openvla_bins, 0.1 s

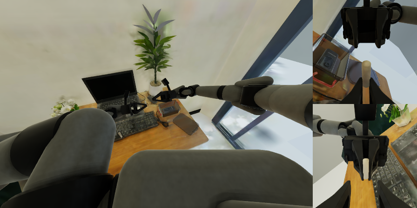R -11 -30 571, -94 25 -21, -25 -10 96, 29. L -69 10 563, 95 -19 23, 25 10 -96, 7. Base. Camera 569, 0 -70 -72

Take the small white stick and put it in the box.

128 127 128 127 127 130 85 130 129 128 127 129 126 0 128 128 128
